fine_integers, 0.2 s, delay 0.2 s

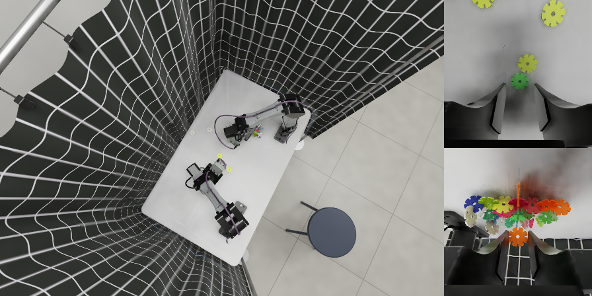R 182 -188 65, -7 -27 -96, 99 -13 -3, 30. L 222 176 33, -9 -48 -87, -99 16 1, 44. Camera 118 252 1385, 10 -18 -98, -85 -52 1
18237,-18783,6519,22227,19533,-3528,2993,22185,17604,3342,17562,-20648,4532,4382

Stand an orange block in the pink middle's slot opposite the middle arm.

18252,-18566,5597,22164,19517,-3546,0,22197,17587,3353,17558,-20652,4555,4408
